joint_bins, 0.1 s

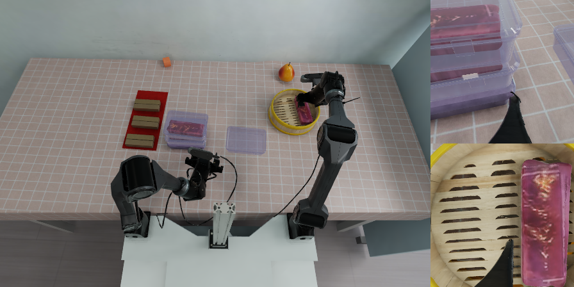R joints -12 123 -105 5 62 -17, 486 -380 100, 26 2 -97, 7 -100 -1, 69. L joints -73 102 -32 -75 -53 30, 253 45 72, 85 -19 -49, -24 -97 -4, 58. Camera -183 18 999, 46 0 -89, 1 -100 1

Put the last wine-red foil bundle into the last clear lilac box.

128 128 128 128 128 128 178 125 143 117 128 126 124 146
